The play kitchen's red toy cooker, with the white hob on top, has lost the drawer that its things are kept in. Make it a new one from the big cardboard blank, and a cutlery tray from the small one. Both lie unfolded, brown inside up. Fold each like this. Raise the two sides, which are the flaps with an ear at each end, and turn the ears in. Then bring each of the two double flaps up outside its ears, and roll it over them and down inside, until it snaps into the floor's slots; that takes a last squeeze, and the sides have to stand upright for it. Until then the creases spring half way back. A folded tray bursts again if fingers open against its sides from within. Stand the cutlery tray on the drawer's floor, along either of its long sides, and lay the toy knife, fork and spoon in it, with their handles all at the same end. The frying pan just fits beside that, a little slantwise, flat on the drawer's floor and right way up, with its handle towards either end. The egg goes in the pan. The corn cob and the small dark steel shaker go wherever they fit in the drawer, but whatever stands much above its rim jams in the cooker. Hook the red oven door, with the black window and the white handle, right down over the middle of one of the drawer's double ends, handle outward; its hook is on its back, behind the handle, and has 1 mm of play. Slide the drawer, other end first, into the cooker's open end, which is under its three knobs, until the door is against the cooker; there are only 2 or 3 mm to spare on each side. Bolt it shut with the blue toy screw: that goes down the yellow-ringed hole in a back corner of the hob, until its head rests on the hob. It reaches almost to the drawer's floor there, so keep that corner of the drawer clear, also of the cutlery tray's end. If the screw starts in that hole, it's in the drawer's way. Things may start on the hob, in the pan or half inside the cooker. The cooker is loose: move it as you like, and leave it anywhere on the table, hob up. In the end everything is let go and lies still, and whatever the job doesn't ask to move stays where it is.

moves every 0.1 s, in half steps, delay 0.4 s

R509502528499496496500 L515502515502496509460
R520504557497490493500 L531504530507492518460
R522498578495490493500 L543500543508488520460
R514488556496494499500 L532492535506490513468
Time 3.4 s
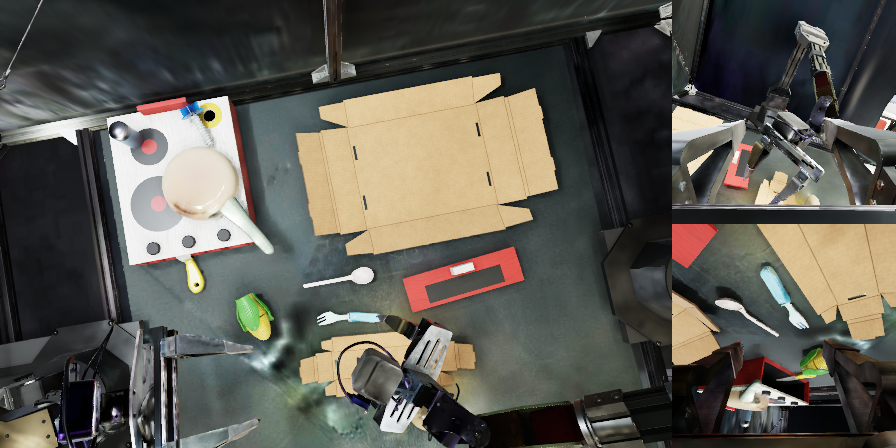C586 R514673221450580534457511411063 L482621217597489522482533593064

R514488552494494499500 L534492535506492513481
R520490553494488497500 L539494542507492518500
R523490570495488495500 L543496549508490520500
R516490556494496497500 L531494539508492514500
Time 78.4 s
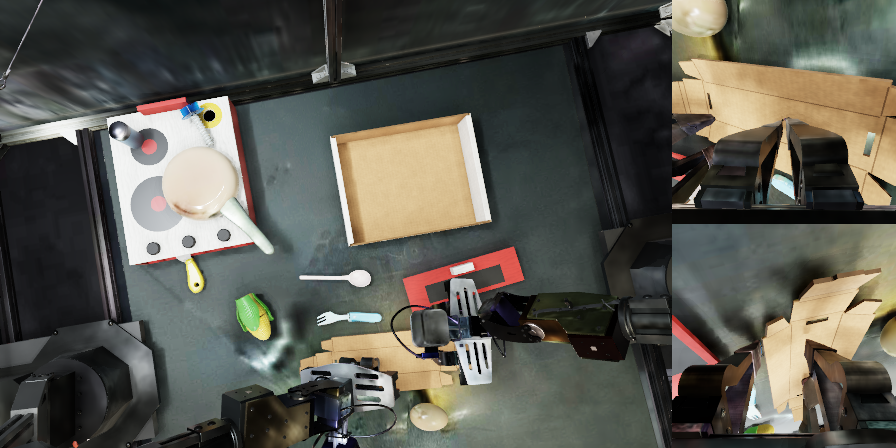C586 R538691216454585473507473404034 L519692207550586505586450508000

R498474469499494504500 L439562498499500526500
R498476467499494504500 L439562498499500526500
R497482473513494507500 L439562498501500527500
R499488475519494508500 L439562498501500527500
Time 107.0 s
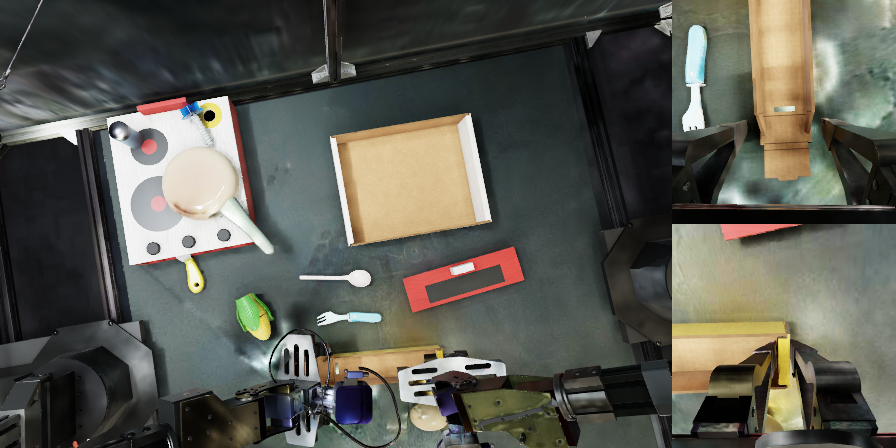C586 R544692208507600500599493509008 L499689204541591502496500600061

L497500504500498498470
L497498504500498498478
L500498500498500500472
L502496498498500498483
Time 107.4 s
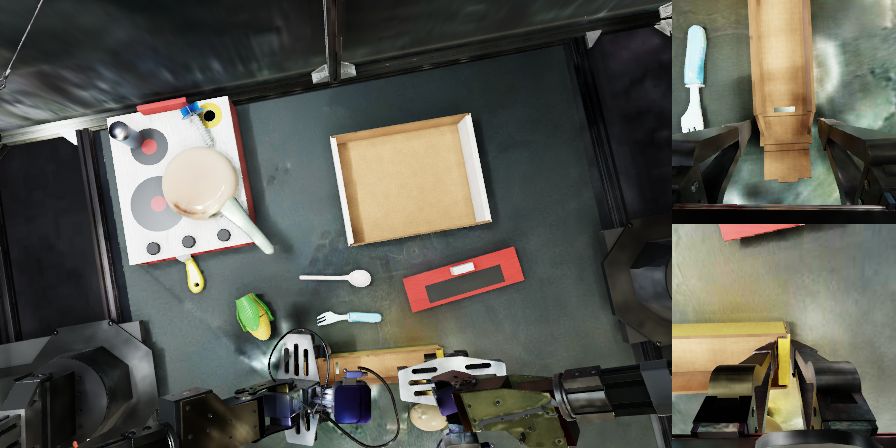C586 R544692209507600500599493508008 L500689204542591502496499600050

L502496498500500498491
L502496500
L500496500
L502494498
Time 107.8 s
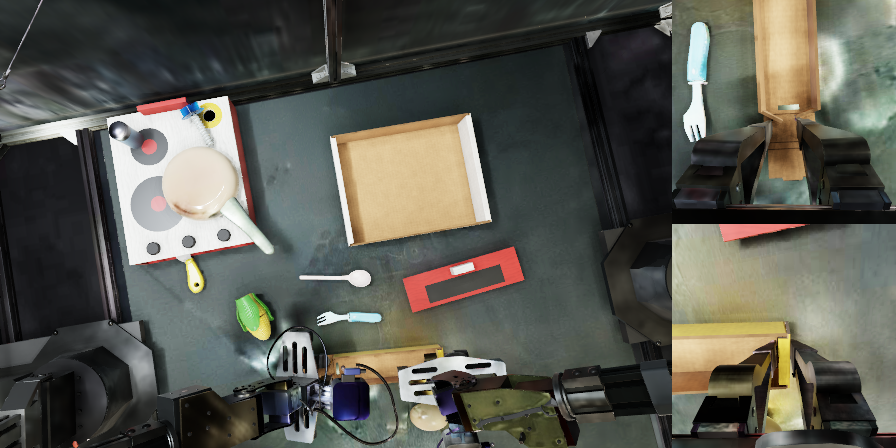C586 R544692209507600500599493509008 L499690205542591502495500600014

L502494498
hold
hold
hold
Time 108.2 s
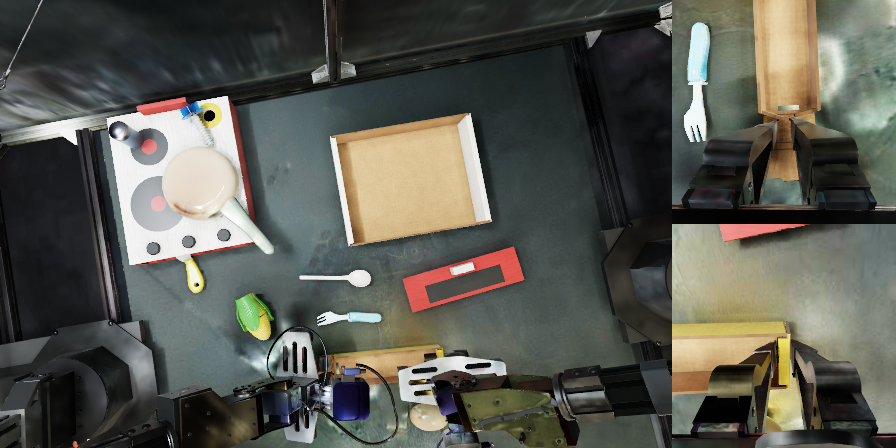C586 R544692209507600500599493509008 L499689205542591503495499600008

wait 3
L504500501
L510498502
L514496501
L518494501
L508474502
L494458501
L478452500499514504492
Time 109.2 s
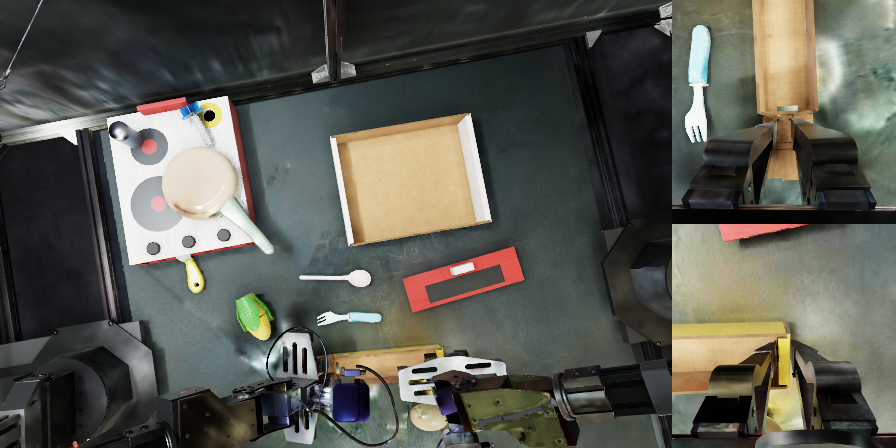C586 R544692209507600500599493509008 L499689205542591502496499600008

L464456499500528508492
L447476500500534512500
L438488502498534512500
L431502501497534514500
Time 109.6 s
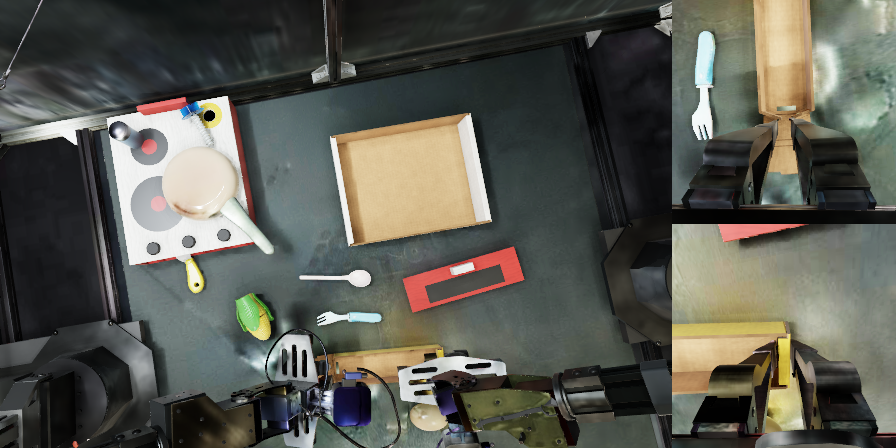C586 R544692209507600500599493509008 L499684204542591502498499600004

L429506500497534514500
L453508501511560506500
L475508501523586496500
L489508502530602492500
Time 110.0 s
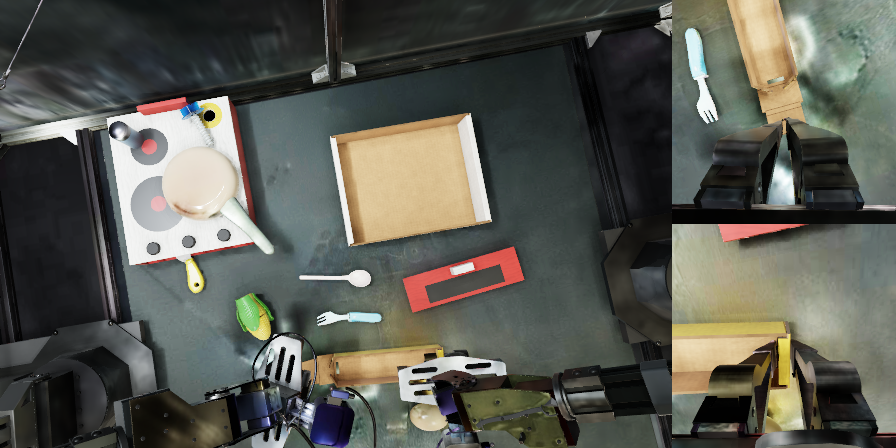C586 R544692209507600500599493509008 L490679204536593494521498598000

L493506503532604490500
L496506501532604492500
L496506499532604490500
L488528498519576498500
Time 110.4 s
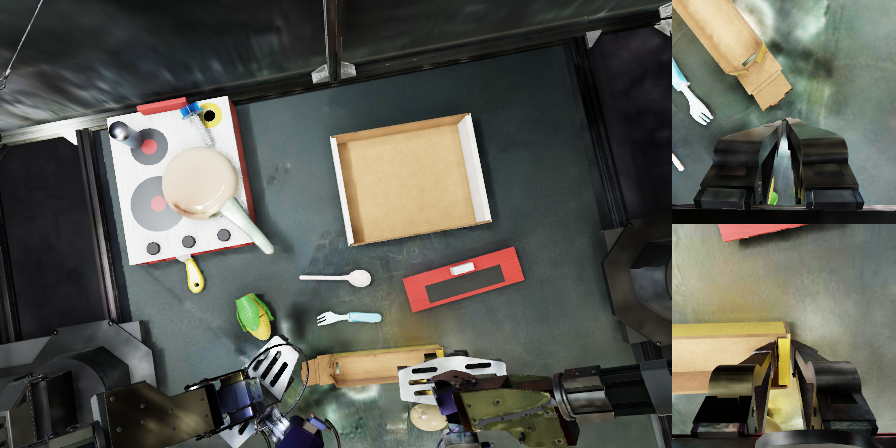C586 R544692209507600500599493509008 L483679204532594489561488578000

L480544496505546505500
L480546496497522507500
L485544501497508507500
L493540503497500506500
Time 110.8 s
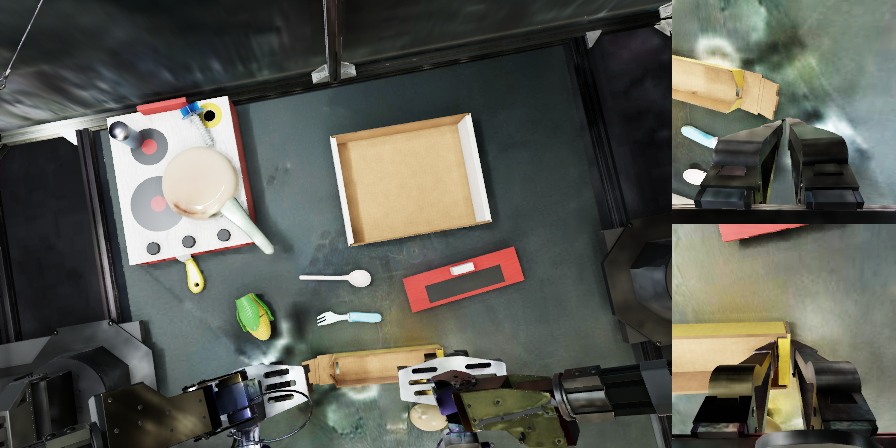C586 R544692209507600500599493509008 L483679205532594489594471519000

L496538501497496506500
L496534501497496506500
L494530501
L492526500497498506500
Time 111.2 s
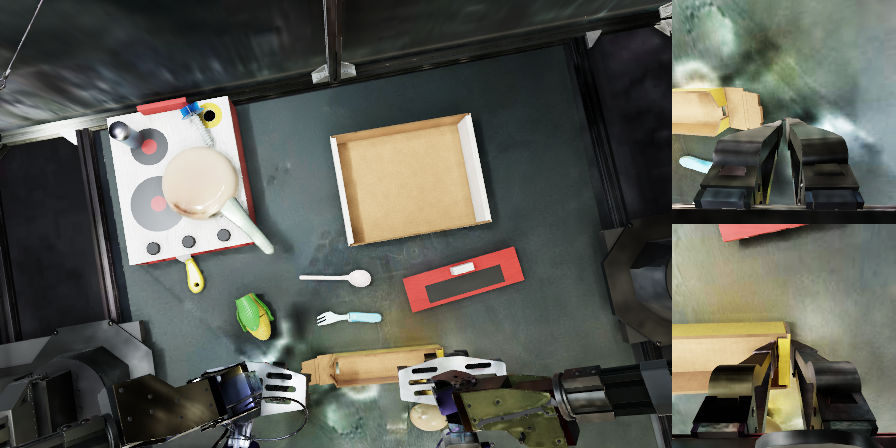C586 R544692209507600500599493509008 L482685204529595485596471502000

L496524501
L500524502
L502522502
L500516502
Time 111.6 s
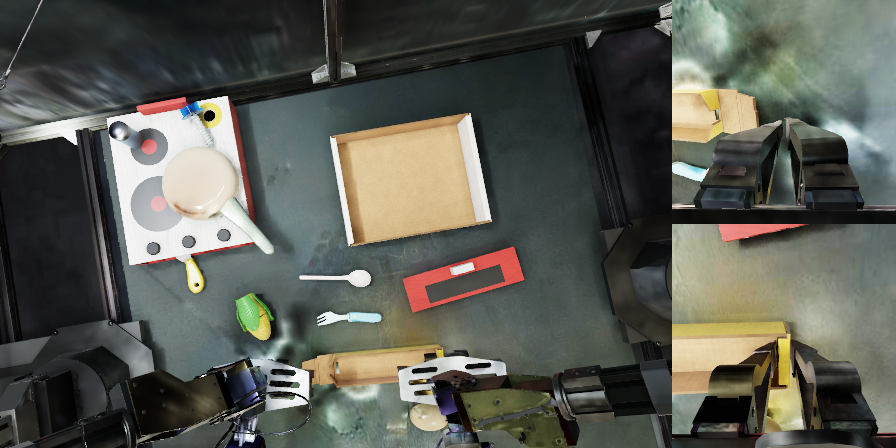C586 R544692209507600500599493509008 L482689204529595485596472503000

L502510502
L502508502
L502506502
L502506502
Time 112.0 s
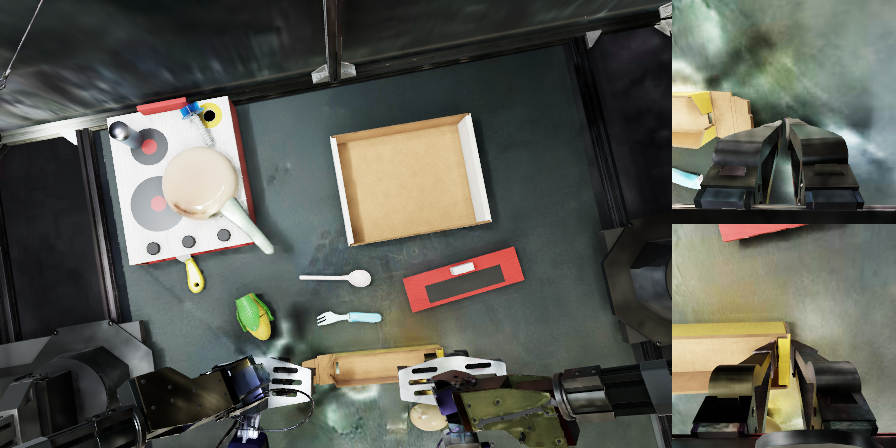C586 R544692209507600500599493509008 L483692204528595485596473504000

L502506502
L502504502
hold
hold
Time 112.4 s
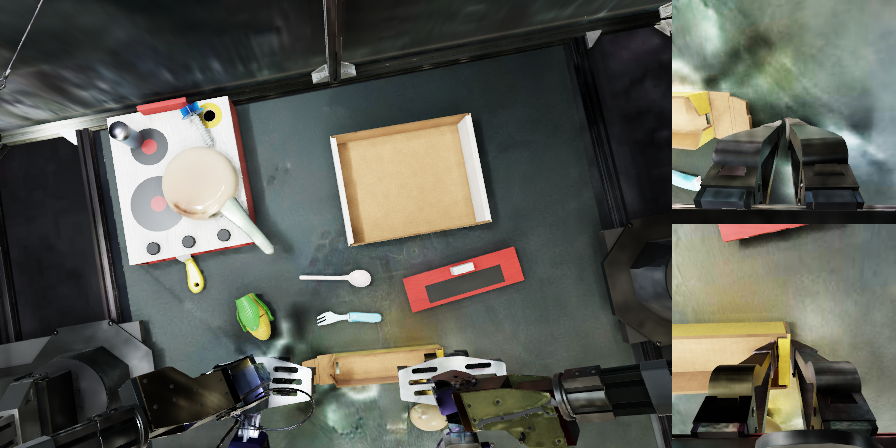C586 R544692209507600500599493509008 L483692204527595485596473504000

hold
hold
L519498496503498484500
L539496489504494468500
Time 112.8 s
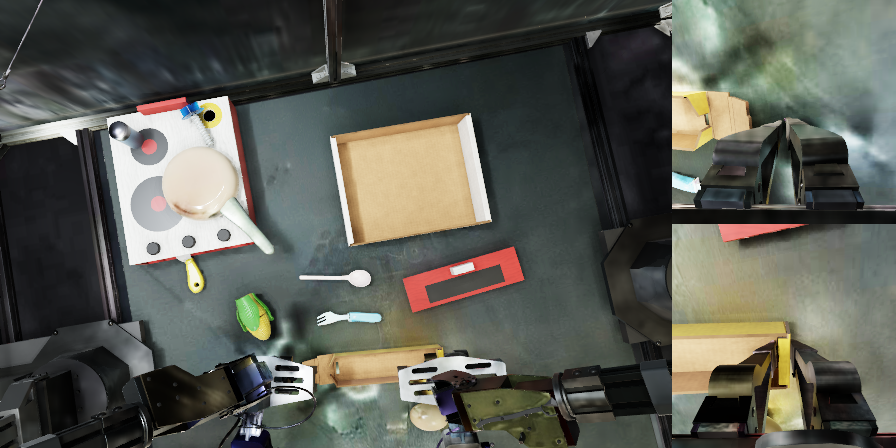C586 R544692209507600500599493509008 L483693204527595485596474504000

L539486489505494464500
L530474492504494470500
L525464497501496482500
L521462496499498494500
L523466496500500498514
L525468497500502498508
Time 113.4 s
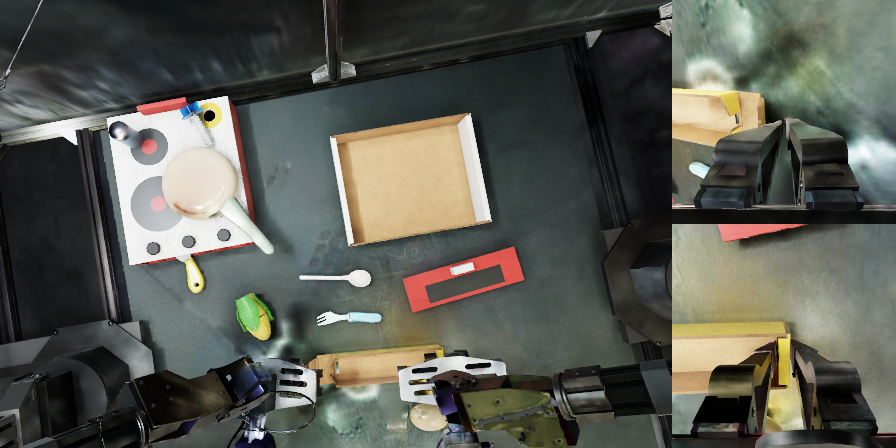C586 R544692209507600500599493509008 L490691204543590488590458505000

L525476497500502498511
L523482496500502498505
L521492496500502498514
L519502496500500500511
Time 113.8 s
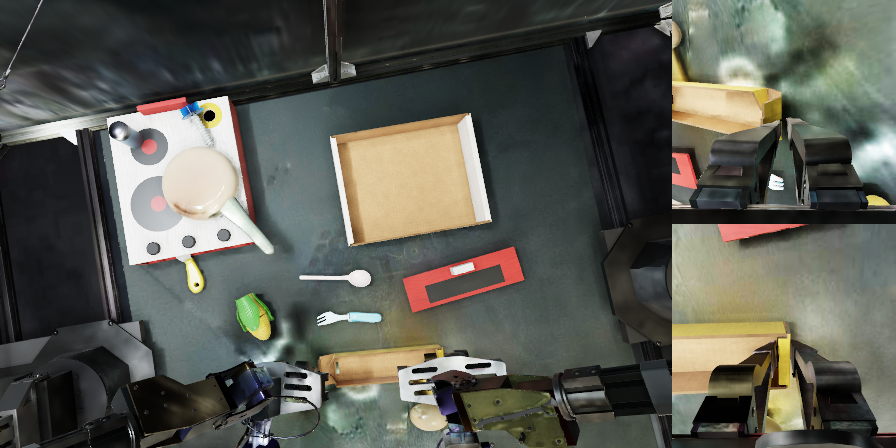C586 R544692209507600500599493509008 L494686204547588489588454507006

L523508496500500500509
L527512497
L529514495500500502500
L527514495499502506500
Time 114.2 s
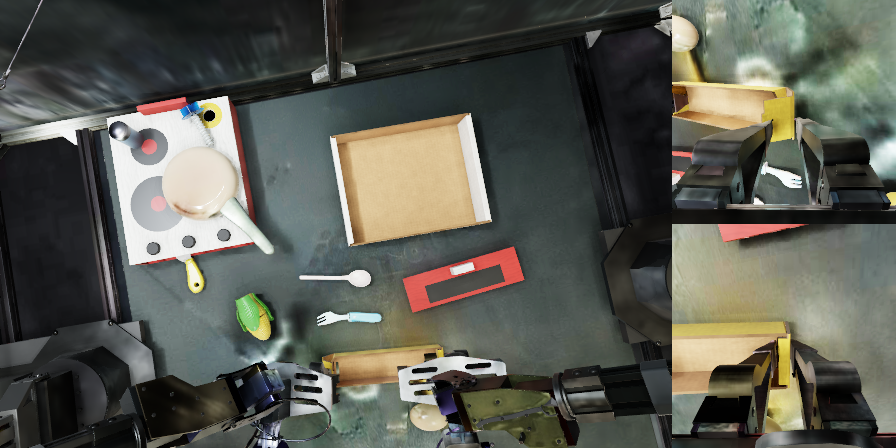C586 R544692209507600500599493509008 L497683204547587489588453506020

L520510494
L507518493502500519500
L496526491506498534500
L489532492510500543491
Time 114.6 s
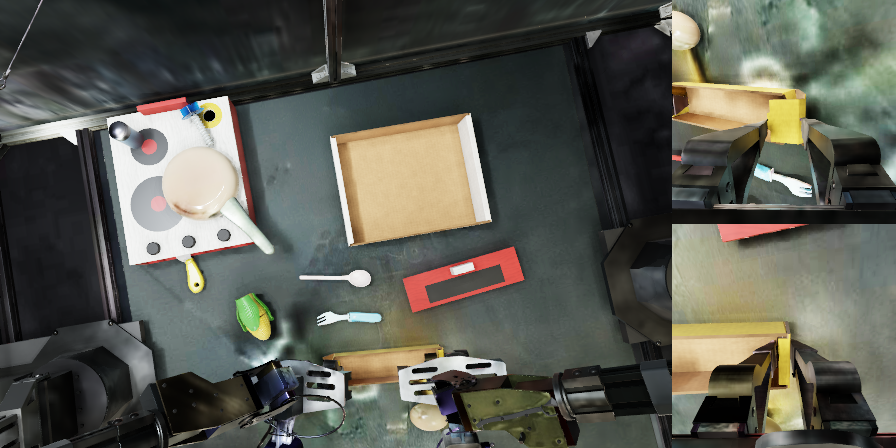C586 R544692209507600500599493509008 L502685205547588488588454507026

L483536491511502547492
L483534491509504536495
L485534491508504530500
L485536491509502528500
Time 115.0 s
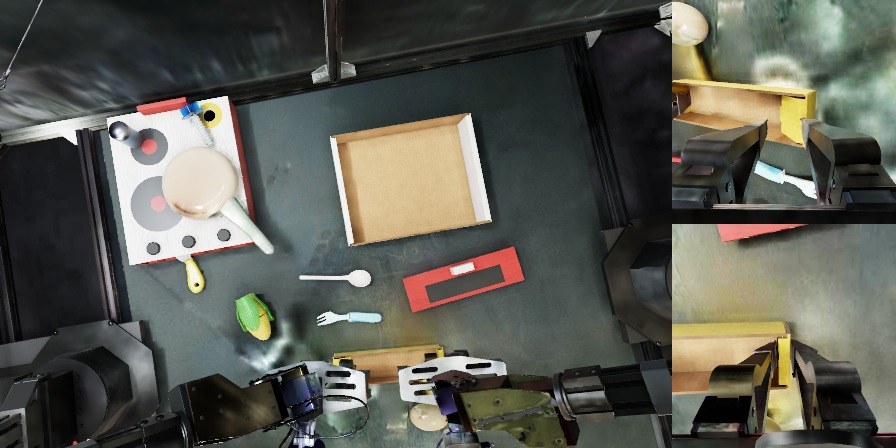C586 R544692209507600500599493509008 L505685205538592491592462509025

L483538491508500530494
L483540491510502532494
L483538491506502530492
L481538490503502527494
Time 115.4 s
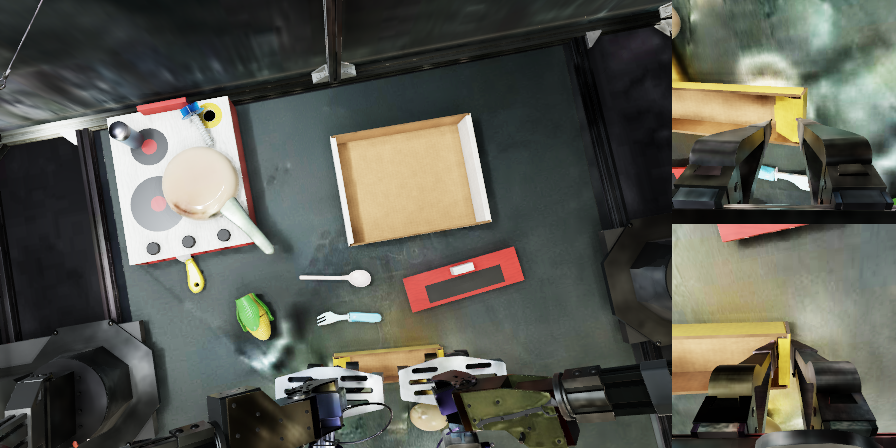C586 R544692209507600500599493509008 L505685205521598496597479508019

L483538491500502520487
L485536491499502514489
L484540489500500512500
L481534490500500510500
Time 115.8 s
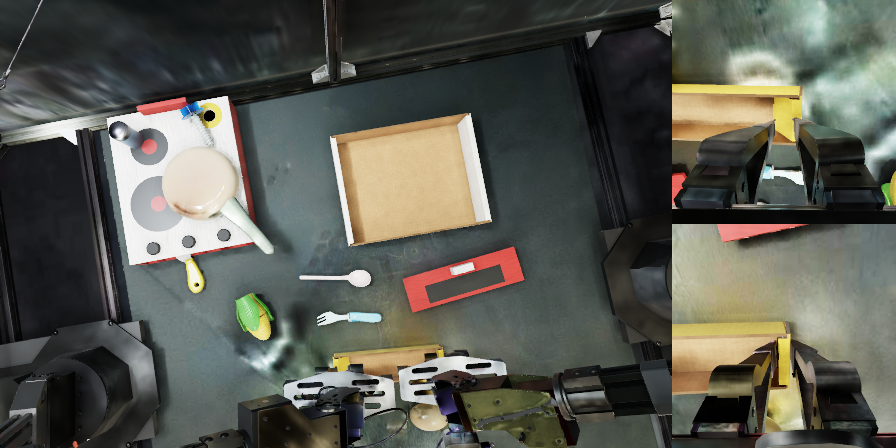C586 R544692209507600500599493509008 L504686205508600500599492508012

L481516490498500508500
L481512490498502508500
L479512492500502508500
L479512492500502508500
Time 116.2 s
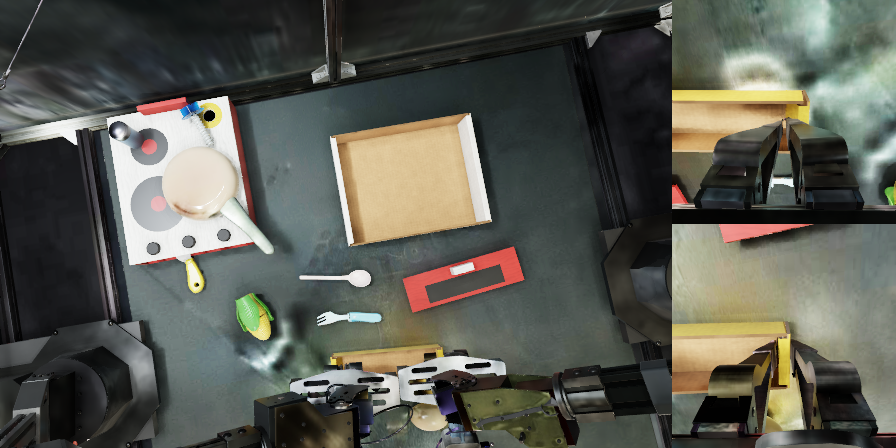C586 R544692209507600500599493508008 L505689205504600500600496508000

L479512492500502508500
L478512490498502508500
L480510490498502508500
L480510490499500506500
L479510492500500508500
L479510492501502506500
L480510490499502506500
R504500499 L480510490499502506500
L491494496500502500500
L500478500501502494500
L496472499500502490500
L490468498501502484500
L482470499501500482514
L476474497501500482512
L474484497502500480525
